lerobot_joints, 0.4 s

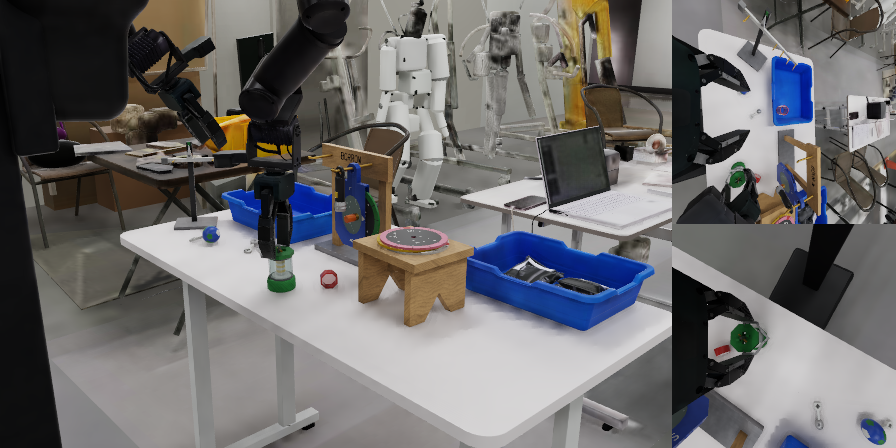R joints -78 -6 126 -86 -31 44 31, 339 -4 81, -1 0 -100, 87 49 -1, 66. L joints 13 34 8 -136 88 73 58, 361 247 267, 55 -5 -84, -7 -100 1, 75. Camera -436 -1059 540, 64 71 -30, 75 -67 -1
{"right_j1.pos": -77.6, "right_j2.pos": -6.0, "right_j3.pos": 125.8, "right_j4.pos": -86.3, "right_j5.pos": -31.5, "right_j6.pos": 44.0, "right_j7.pos": 31.1, "right_grip.pos": 63, "left_j1.pos": 13.0, "left_j2.pos": 33.6, "left_j3.pos": 8.2, "left_j4.pos": -135.8, "left_j5.pos": 87.9, "left_j6.pos": 73.0, "left_j7.pos": 57.6, "left_grip.pos": 72}

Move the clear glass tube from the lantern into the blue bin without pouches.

{"right_j1.pos": -77.9, "right_j2.pos": -6.8, "right_j3.pos": 127.6, "right_j4.pos": -87.2, "right_j5.pos": -22.0, "right_j6.pos": 38.4, "right_j7.pos": 36.6, "right_grip.pos": 23, "left_j1.pos": 13.0, "left_j2.pos": 33.6, "left_j3.pos": 8.2, "left_j4.pos": -135.8, "left_j5.pos": 87.9, "left_j6.pos": 73.0, "left_j7.pos": 57.6, "left_grip.pos": 71}
